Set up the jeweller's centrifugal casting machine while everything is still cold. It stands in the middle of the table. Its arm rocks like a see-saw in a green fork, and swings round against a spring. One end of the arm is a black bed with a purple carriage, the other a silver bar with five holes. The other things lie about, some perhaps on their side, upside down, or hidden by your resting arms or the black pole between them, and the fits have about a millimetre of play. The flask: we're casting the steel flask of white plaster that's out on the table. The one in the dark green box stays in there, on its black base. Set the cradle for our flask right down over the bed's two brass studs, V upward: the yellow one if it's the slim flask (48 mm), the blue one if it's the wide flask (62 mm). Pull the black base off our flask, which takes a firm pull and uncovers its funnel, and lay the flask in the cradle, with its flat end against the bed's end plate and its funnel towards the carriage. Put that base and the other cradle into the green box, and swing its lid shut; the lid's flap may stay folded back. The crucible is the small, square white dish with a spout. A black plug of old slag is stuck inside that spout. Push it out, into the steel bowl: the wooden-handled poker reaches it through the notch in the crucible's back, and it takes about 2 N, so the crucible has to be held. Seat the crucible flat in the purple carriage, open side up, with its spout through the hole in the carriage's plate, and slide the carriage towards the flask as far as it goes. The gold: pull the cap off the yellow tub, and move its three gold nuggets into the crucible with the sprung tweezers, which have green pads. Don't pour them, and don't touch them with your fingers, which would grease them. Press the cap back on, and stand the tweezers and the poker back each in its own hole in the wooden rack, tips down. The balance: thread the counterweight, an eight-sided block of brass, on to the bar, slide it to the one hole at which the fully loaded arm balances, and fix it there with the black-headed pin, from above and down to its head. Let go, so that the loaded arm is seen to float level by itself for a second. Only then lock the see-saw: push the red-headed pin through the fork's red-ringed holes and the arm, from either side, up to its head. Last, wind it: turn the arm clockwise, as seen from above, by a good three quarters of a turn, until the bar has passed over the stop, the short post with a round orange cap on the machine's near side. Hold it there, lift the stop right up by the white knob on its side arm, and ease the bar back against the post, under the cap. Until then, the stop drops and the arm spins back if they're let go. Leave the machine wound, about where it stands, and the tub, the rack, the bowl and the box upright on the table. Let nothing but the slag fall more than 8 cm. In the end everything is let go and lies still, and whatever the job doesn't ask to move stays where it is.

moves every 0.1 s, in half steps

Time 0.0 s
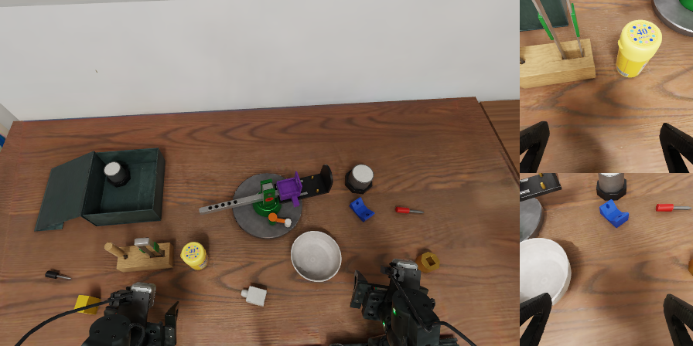C561 R563676278504562578599507490091 L445677267511572568599498486091

R503506525491512506495 L486500499496484497472
R509514550480524510495 L469502500493468495472
R512524565470534517500 L455502500489456492486
R513526563468538520500 L449500501489450492500
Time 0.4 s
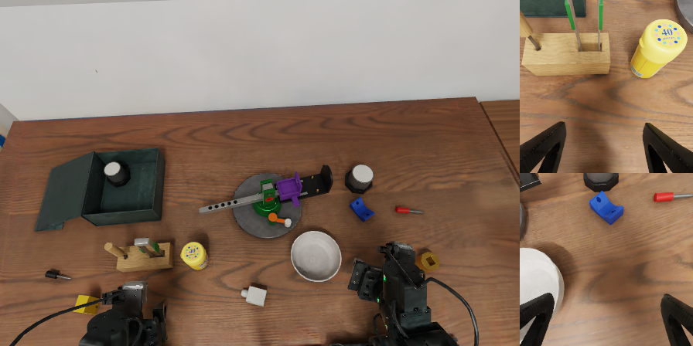C561 R564680286510573568597507478087 L440679267502575566600495502063

R511510569475540524500 L455494502489452492500
R509494581481542523500 L459490502492454490500
R508492585483542523500 L454484506494450491500
R508494587483544523500 L450476507498448491500
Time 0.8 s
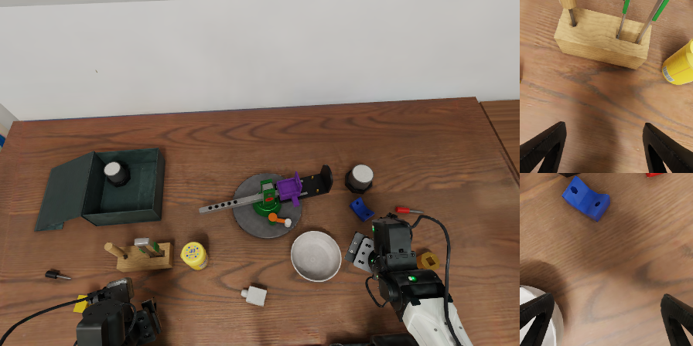C561 R566684296515586548590508458087 L433681266491582557596492527063

R508494589483544523500 L452476507497450493500
R507492593486544522500 L452476507497450493500
R509496591484544521500 L450476507497450493500
R508500587482546521500 L448476508499448496500
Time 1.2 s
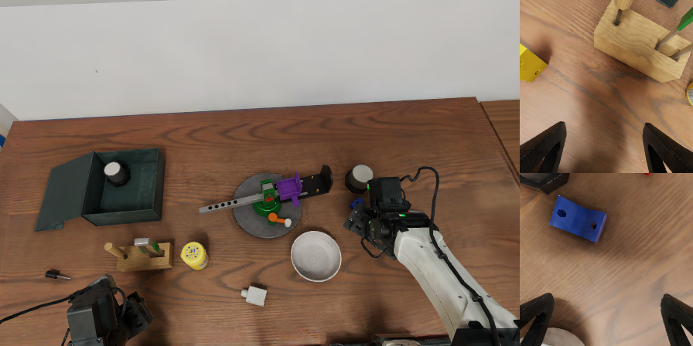C561 R567686307515593533581508441087 L427682266482585549587490549063

R508502589482546521500 L448476508499448496500
R507502591482546521500 L448478507497448495500
R509504591482546519500 L446476506496446497500
R509506591482546519500 L446476508496448497500
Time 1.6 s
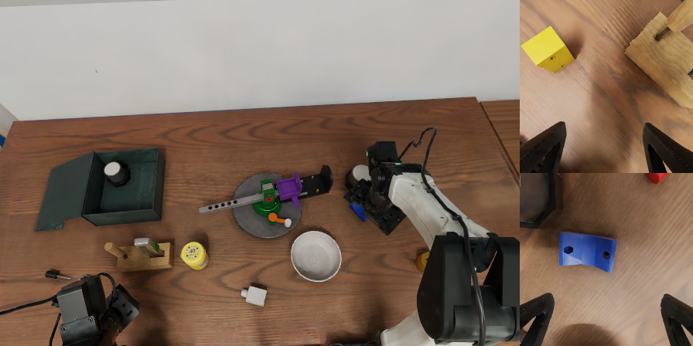C561 R568688322511599512564502423087 L420682265475590536569491572063

R506502566491534515500 L445476510498446500500
R502498541500522508500 L443478510498446500500
R501492518505512505500 L444478508496446499500
R501492516506508503500 L442478507496446499500
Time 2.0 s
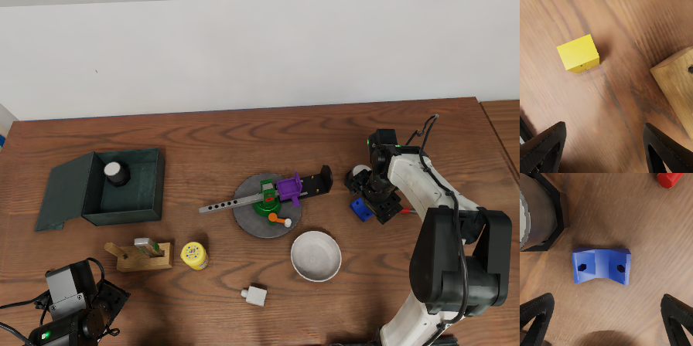C561 R568689327507599507556502417087 L413682265471593521547494588063

R503492517504506501500 L455476510502462502500
R503492515504506501500 L457476510503464505500
R504494513 L460478509501466504500
R503500507 L457476512501466504500
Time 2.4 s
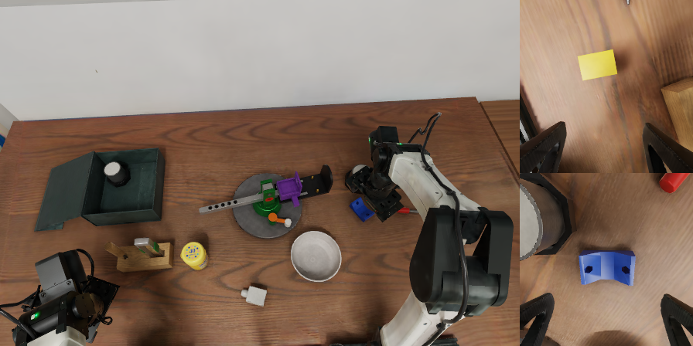C561 R568688328507599509554504416087 L409682265471595512531497595063

L466478510501474506500
L468478510503478507500
L466476510503478507500
L466480510501476506500
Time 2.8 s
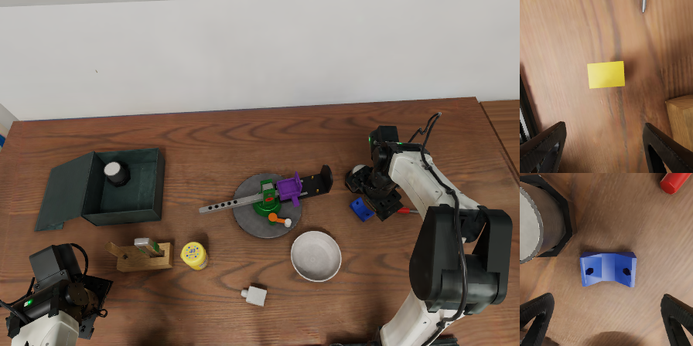C561 R568688329507599509554504416087 L406682265471596507521499598063

L466480510499476506500
L466480508501476506500
L472480507501482506500
L478480506503488507500
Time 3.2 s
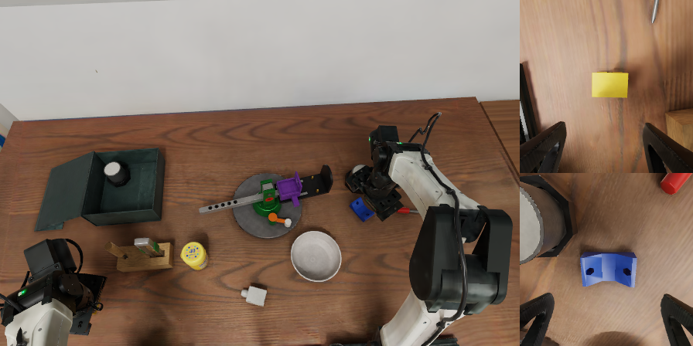C561 R568688329507599509554504416087 L404682265472596503512501599063

L482480507502492509500
L483480505502494509500
L483482505502496509500
L482482507503496507500
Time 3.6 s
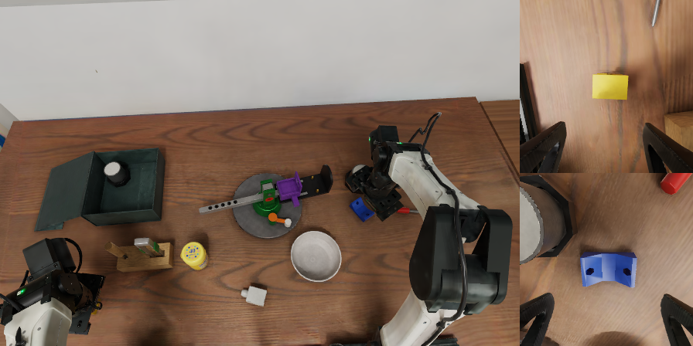C561 R568688329507599509554504416087 L403682266471596503510500599063

L487484506501496506500
L491490502
L496496499
hold
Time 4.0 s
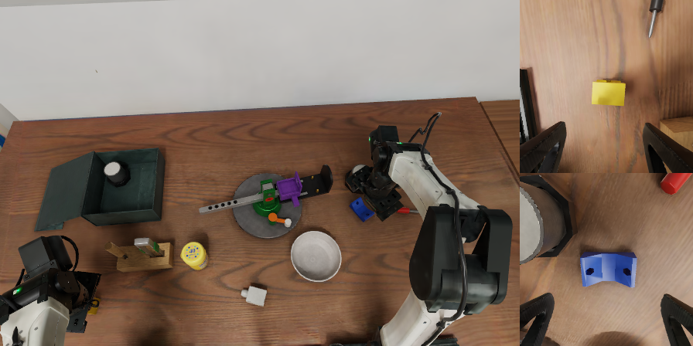C561 R568688329507599509554504416087 L401680266468595503509500600063

hold
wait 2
R500522498 L491526502500504500500
R500540498 L483546505
R501544494 L488550498498506498500
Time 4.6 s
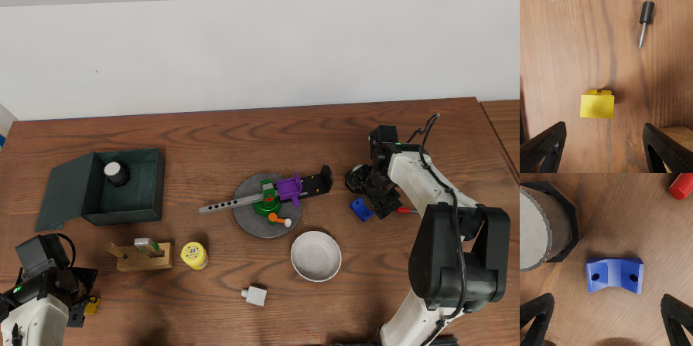C561 R568690331507599511554505416087 L398682269466594505508497600063

R499550482494498499493 L501558484491508492494
R501548482494498499493 L500554488493508493494
R501544482494498499500 L502556490495508493500
R502540480494498499500 L507552487495508493500
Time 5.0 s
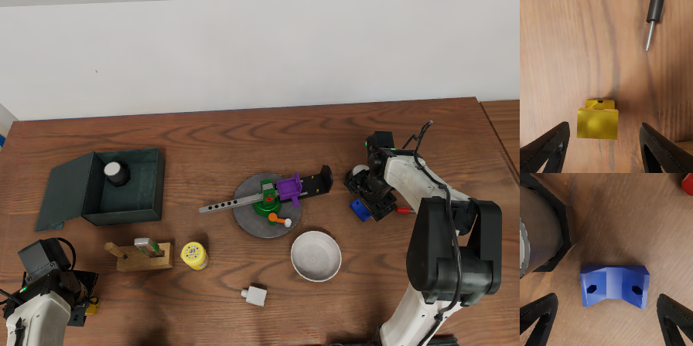C561 R568695331507599511554505416081 L396688269465594505509498600057

R501530482 L510538488495508493500
R501528482 L510534488495506493500
R501528482 L510534490497506493500
R501532482 L510538488496504491500
